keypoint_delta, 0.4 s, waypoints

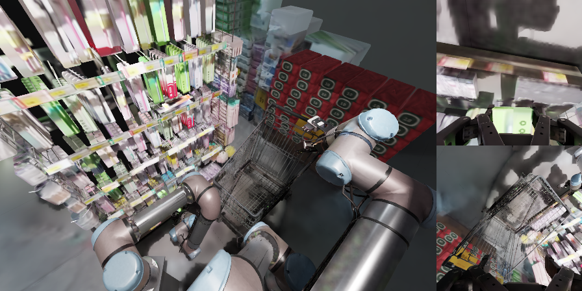R 370 533 445, 0 88 47, -100 -1 2, 87. L -282 1399 533, -53 69 49, -65 4 -76, 60. Camera 1575, 2 75 66, 100 -3 0

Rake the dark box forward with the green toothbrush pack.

L480488480512450572468457503
